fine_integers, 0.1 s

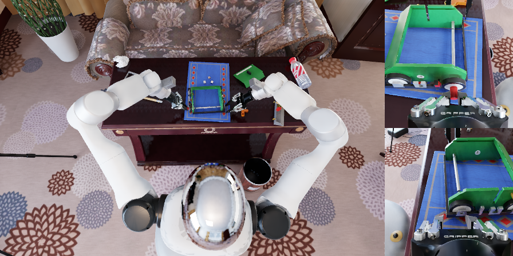R 576 -110 25, -5 67 -74, 100 8 1, 41. L 561 107 30, 7 -55 -83, -99 -14 1, 14. Camera -84 43 1054, 46 2 -89, 6 -100 1
57615,-11029,2473,-17174,-18579,-6631,4123,56093,10743,2971,20225,-17593,6091,1372

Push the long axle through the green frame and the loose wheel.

57495,-10918,2461,-17143,-18579,-6612,3964,56047,9842,2969,20178,-17606,6099,0
